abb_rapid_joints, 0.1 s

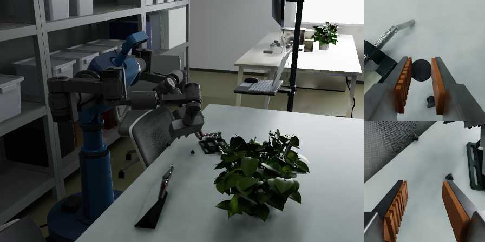R joints 36 90 -20 -43 -99 75, 427 -123 131, -37 62 -69, 79 61 11, 28. L joints -29 95 -80 -46 70 -67, 475 -18 101, 62 -29 -73, -43 -90 -1, 16. Camera 988 -1676 805, -32 88 -34, 94 34 0
T_ROB_R: MoveAbsJ [36.4,90.4,-20.1,-43.4,-99.0,74.9], vmax, fine, tool0;
T_ROB_R: g_MoveTo 28.1;
T_ROB_L: MoveAbsJ [-29.3,95.1,-79.9,-45.7,69.6,-67.2], vmax, fine, tool0;
T_ROB_L: g_MoveTo 15.9;

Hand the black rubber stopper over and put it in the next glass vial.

T_ROB_L: MoveAbsJ [-29.5,95.9,-78.1,-46.2,71.5,-69.6], vmax, fine, tool0;
T_ROB_L: g_MoveTo 13.2;
